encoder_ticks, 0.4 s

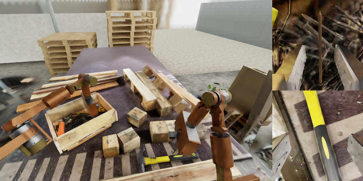R joints 163 -94 -81 -98 15 139 -57, 599 -171 119, 4 24 -97, 99 -14 1, 49. L joints -7 81 -47 -34 -50 95 25, 868 289 45, 0 0 -100, -82 -57 0, 23. Base. Camera 247 -1 645, 84 1 -54, 0 -100 0
3899,978,1131,938,2213,3624,1395,49,1966,2965,1512,1666,1480,3126,2328,23,0,0,2048

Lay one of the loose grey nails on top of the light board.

3899,978,1131,938,2213,3624,1395,50,1967,2965,1512,1664,1482,3126,2328,0,0,0,2048
